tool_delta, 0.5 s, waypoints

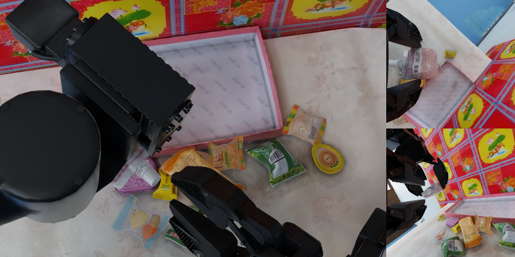R -14 616 198, -73 22 64, -7 92 -39, 34. L -86 637 258, -16 98 14, 65 0 76, 71. Camera 790, 0 91 41, 100 0 0

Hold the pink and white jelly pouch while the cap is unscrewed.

R498500534500500500490 L500500500500500500483
